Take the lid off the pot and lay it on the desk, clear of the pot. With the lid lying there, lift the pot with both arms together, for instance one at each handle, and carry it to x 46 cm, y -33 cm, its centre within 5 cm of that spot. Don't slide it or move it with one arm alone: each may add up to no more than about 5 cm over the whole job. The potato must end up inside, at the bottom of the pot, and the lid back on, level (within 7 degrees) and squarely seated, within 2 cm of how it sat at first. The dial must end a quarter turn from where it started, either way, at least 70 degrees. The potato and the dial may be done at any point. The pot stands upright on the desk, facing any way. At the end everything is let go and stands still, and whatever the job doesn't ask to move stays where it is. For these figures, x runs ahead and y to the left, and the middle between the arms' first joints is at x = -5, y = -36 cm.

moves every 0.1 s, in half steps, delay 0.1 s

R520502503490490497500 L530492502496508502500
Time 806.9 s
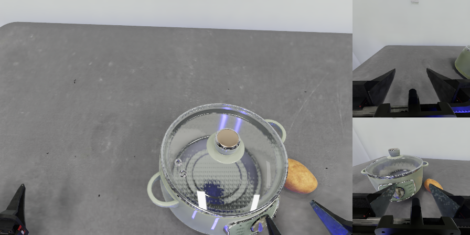C554 R551621289469523592595507530088 L422620300508522597600499492088

R539504508482480493500 L560486504492516504500
R541498516477462489500 L587472511490520509500
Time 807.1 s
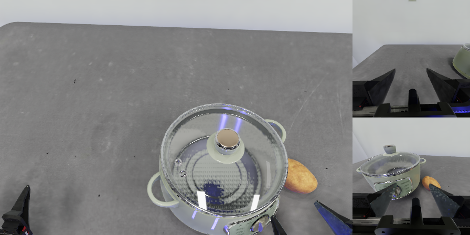C554 R556624289470531590595509529088 L426620300513525596599499487088

R541498522477452487500 L599464514488522509500
R546506533477450483500 L613458515488526509493
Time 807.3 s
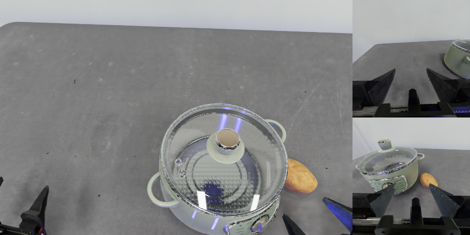C554 R561624291461541583592511538088 L436619301521530593597502478088

R548518537473448482500 L621458515487528509493
R548526539469448482500 L625460515487528509494
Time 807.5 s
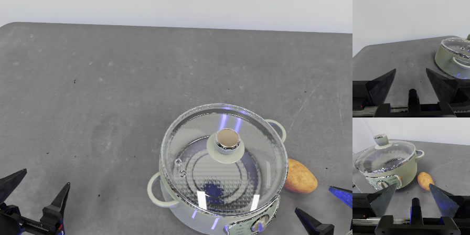C554 R566625295452551571586512550088 L448615302529536589594504467084

R544528537465450484500 L625464515485530509500
R538528530469458486500 L627466514483530511495
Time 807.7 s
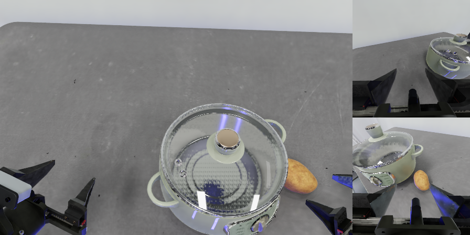C554 R571627301445561557578514561088 L460611303537541583590505457080

R531524522471464490500 L631470510481532511500
R521516511480474495500 L629476508481534513495
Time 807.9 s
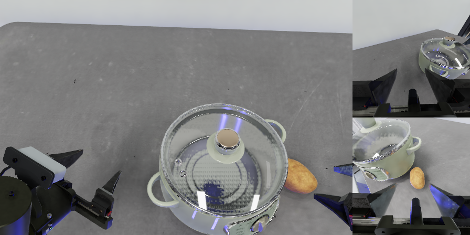C554 R576630304441568544571517569088 L473607305543547577585506448077

R512512503484482497500 L629476506481536513500
R502506498490490501500 L629476506481536513500
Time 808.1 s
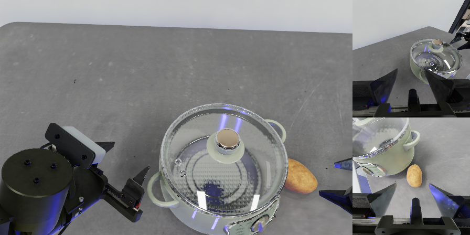C554 R578631306440572535566519573088 L485603306550553569579505439075

R498502496496496502500 L629478506481536515500
R496500494 L610486503481532515494
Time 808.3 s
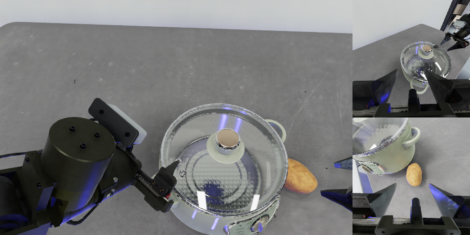C554 R579632306440573532564520574088 L498600307555558560571504430074

R496500496 L594492500483528513494
R496498498 L564498500487520511500
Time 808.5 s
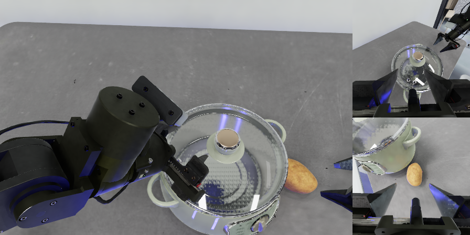C554 R579632306440573532564520574088 L509597308559563551564502423070

R498498498 L546502499490514509500
L522508499494508506500
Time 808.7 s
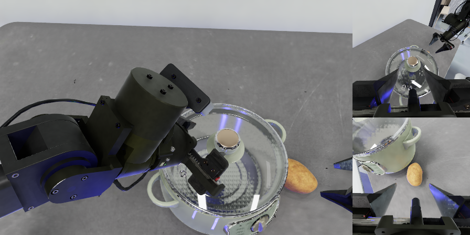C554 R579632306440573532564520574088 L515596308560566545560501420069

L510512497498504504500
L504512500
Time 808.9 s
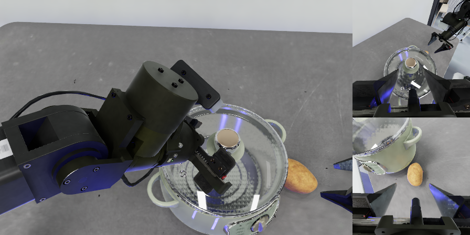C554 R578632306440573531564521574088 L516596308560567543558501419069

L504510502
L502510502
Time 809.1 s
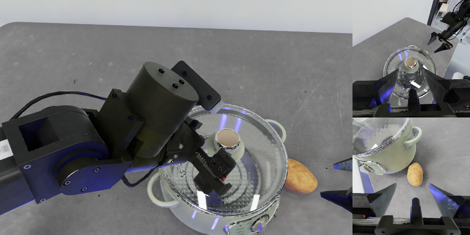C554 R578632306439573531564521574088 L516596308560567543558501419069

L502510502
L502508502
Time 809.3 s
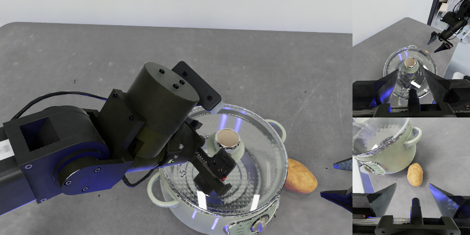C554 R578632306439573531564521574088 L517596308560568543558501418069

L502504502
hold
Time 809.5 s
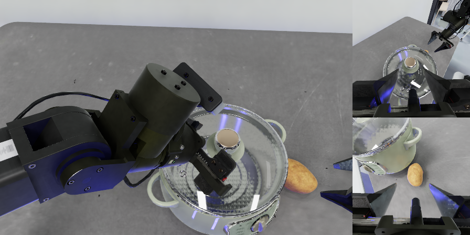C554 R578632306439573531564521574088 L517597308560568543558501418069

hold
hold
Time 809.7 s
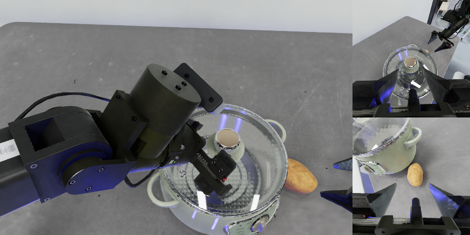C554 R578632306439573531564521574088 L517597308559568543558501418069

R495508514500486500500 L513516509
R490516529500472500500 L523532519
R474532534500466498500 L532542524
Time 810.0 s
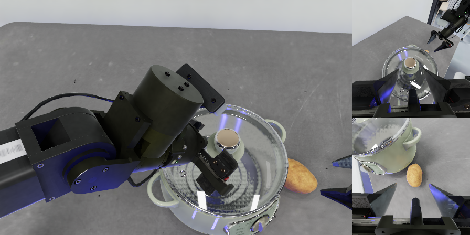C554 R578633308437573528560521577088 L518599309559568543558501418069

R464542532500466498500 L534542526
R459550524498476498500 L529532522
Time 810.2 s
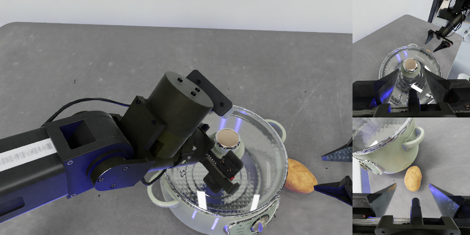C554 R575636312434572522551521583088 L521604311559569543558501418069

R459552516498486496500 L523520519
R469542512500494496500 L513508511500500498490
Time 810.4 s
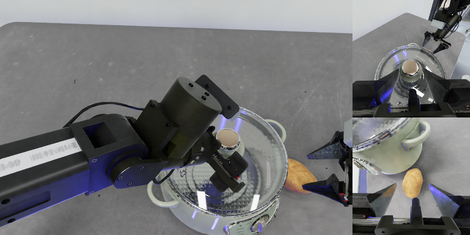C554 R571640314432572516544522587088 L524607313559569543558501418069

R479532509 L506504506500500498490
R490520505500502496481 L504500504500500498469
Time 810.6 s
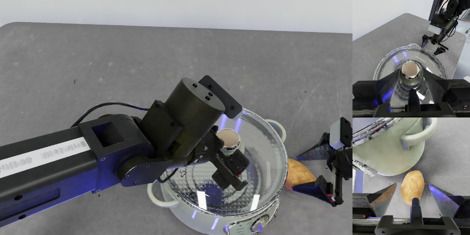C554 R568644315432572515543522588088 L525608314559569543558501418062

R494512502500502498481 L502498502500500500474
R500506500498500498464 L500494502500500500475
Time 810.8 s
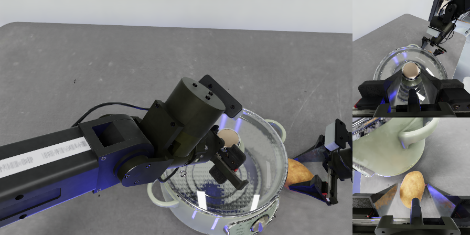C554 R567645315433572516543521588075 L525608314559568543558501418045

R500504500498500498473 L500488500500502500479
R500496500498500498476 L500472500500502500479
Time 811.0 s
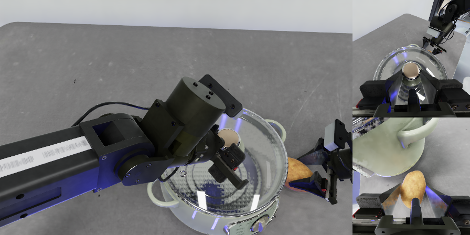C554 R567645315433572516543521588061 L525608314559569543558501418044

R500490498498500498477 L502458500500500500479
R504464500500502498478 L496444502
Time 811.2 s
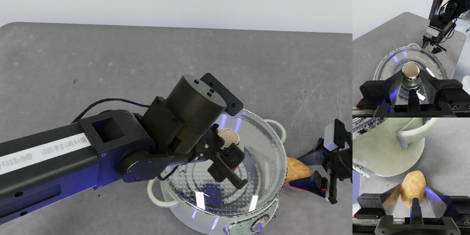C554 R567645315433572515543522588059 L525607314558570542557501418044

R508442500500506496478 L490432503502496494490
R520412499502512496490 L466432504504492492490
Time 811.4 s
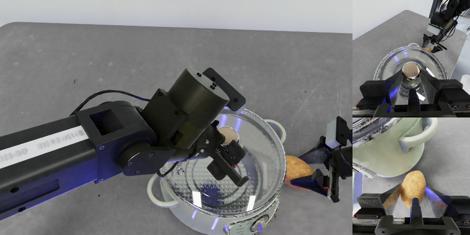C554 R567641315433573516544521587059 L523606313556573541557502418044

R528396496500516494490 L446428509507486488490
R530382494500522494490 L415442513509478487490
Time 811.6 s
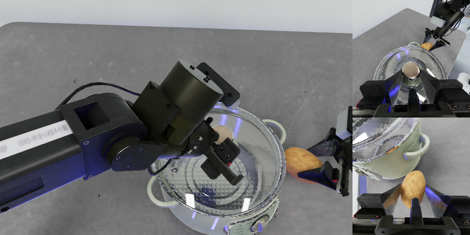C554 R569633316435574520548519586059 L519602313555573541559501419044

R527378490500526492490 L391462517508470492490
R503382486500530492490 L375472518508466492490
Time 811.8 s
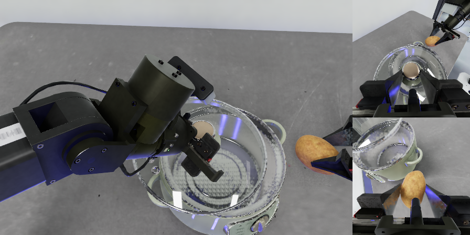C554 R572621316439575525554516583059 L510600313552573545564501423044

R477390485500530492490 L371470520509466489490
R439406484500530492490 L371468518511468489490
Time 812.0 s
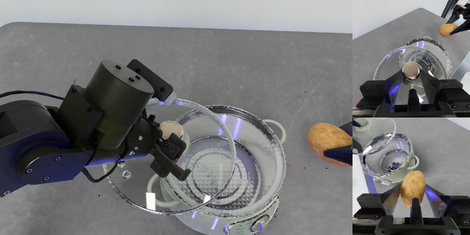C554 R572609315443576532562514578059 L496601313547573550572501430044

R415420483500532492490 L373468520511468489490
R399448488504532492490 L375474518512468491490
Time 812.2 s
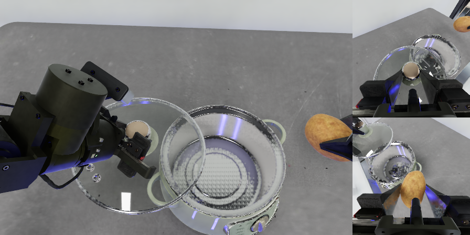C554 R565600313448578536568512573059 L483600314542573555578501438044

R396472496504536492490 L375482516510468491490
R392504508506538492490 L381502513510468493490
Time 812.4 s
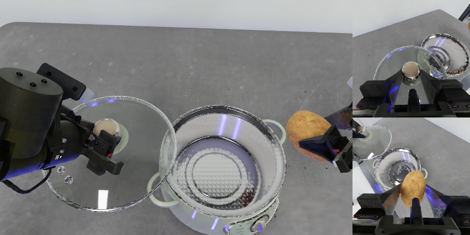C554 R554596311453579540573509567059 L470601314536572559585501447044

R391522515508538492490 L389518513510470493490
R401526520510536491490 L399540514512470493490
